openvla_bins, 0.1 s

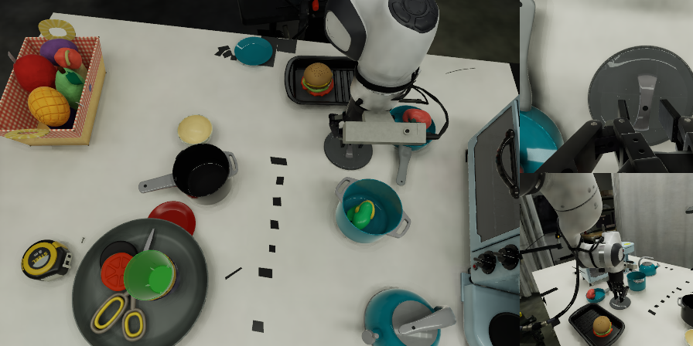R 206 -71 751, 0 43 90, -100 -3 2, 36. Camera 676, 0 -43 -90

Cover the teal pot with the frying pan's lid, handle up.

128 129 130 128 128 128 101
